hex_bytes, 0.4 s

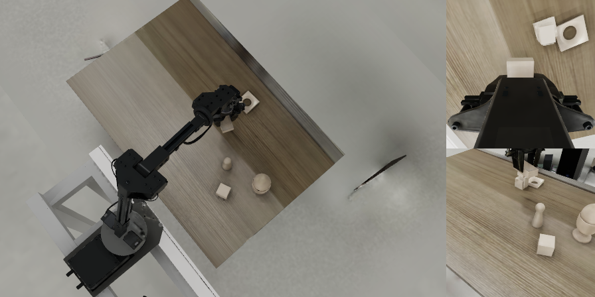R 2 1298 401, -2 100 -1, 95 2 33, 29. Camera 1396, 0 97 24, 100 0 0

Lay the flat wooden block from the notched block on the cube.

31E6477F580D7F3B2CA4E
